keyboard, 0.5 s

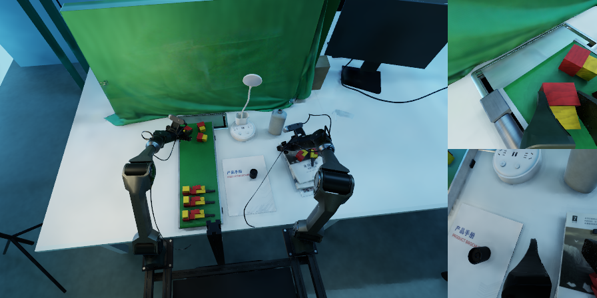R 269 930 588, -41 83 39, 87 22 43, 60. L -210 979 723, 41 62 67, 85 0 -52, 38. Camera 1040, -1 85 53, 100 2 0

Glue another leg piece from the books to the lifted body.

R> d121 r3 s35 i4 e24 j2 L> d81 r29 s32 k26 q19 l29 x38
